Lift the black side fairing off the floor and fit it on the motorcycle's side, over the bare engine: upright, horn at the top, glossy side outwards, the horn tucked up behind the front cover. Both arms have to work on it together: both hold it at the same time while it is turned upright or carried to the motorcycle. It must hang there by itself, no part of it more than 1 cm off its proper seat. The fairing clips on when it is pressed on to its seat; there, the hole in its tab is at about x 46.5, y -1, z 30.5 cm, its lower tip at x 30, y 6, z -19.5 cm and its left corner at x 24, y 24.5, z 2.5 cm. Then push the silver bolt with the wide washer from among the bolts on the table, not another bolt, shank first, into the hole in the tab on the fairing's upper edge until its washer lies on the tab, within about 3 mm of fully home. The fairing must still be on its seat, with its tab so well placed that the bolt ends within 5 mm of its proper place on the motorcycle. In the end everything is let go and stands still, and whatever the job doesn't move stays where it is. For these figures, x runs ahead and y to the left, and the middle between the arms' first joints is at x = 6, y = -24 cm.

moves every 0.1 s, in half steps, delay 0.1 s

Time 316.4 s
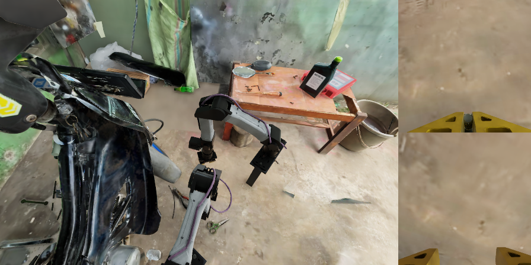C555 R511757378500600498597501525036 L516752344523565573595499470005

L485574534515496496496
L490574530513496498496
L491572524510496497496
L491552512507498500496
L491546504
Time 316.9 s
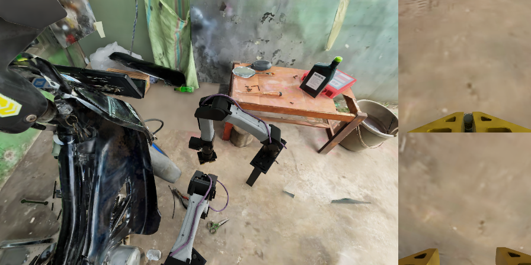C555 R511757378500600498597501525036 L515766352523557579596499472005

L490544503
L490546503
L489548496
L486546488492498503496
L488544487492498503496
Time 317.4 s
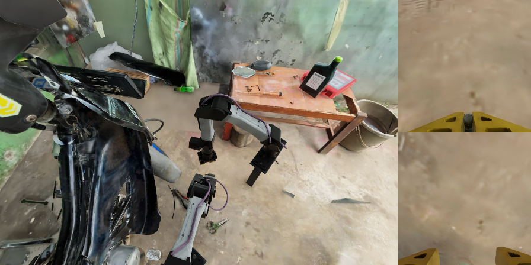C555 R511757378500600498597501526036 L516771356524553581596499473005

L488542487492498503496
L488540487494498502496
L488540487494498502496
L486538485494498502496
L486532485494498502496
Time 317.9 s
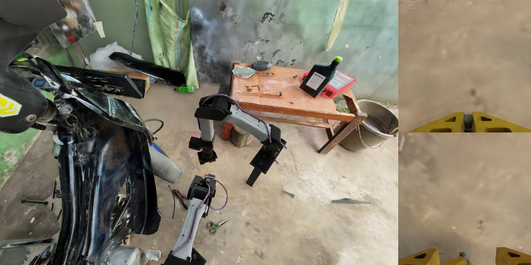C555 R511757378500600498597501526036 L516775357523554581596499473005

L487526482494498502496
L487522482494498502496
L488520484
L488520484
L488520484
L489518486
L492514489
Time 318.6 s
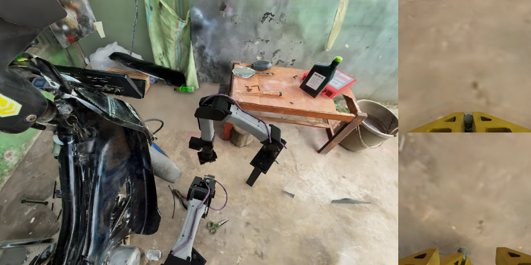C555 R511757378500600498597501526036 L515778356523555580596499473005

L496506495
hold
L500496503
L500496503
L500496503
L500496503
L500496503
L500496503
L500496503
L500496503
L500496503
L501498502
L501498502
L501498502
L501498502
L502498503
L502498503
L501502502
L501508502
L501512502
